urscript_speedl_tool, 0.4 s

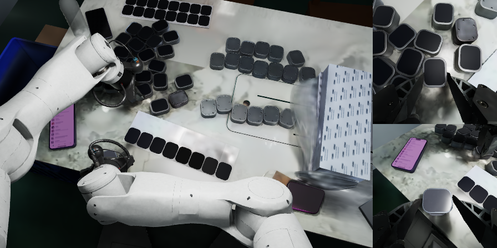R -232 795 243, -26 81 53, 90 0 44, 76. L -155 816 486, 32 93 15, 42 0 -91, 49. Camera 835, 0 91 41, 100 0 0

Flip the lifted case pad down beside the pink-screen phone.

speedl(in_tool([0.022, 0.012, -0.040, 0.16, 0.00, 0.23]), a=5) # right
rq_move(17) # right
speedl(in_tool([0.013, 0.006, -0.056, 0.00, 0.00, 0.00]), a=5) # left
rq_move(137) # left
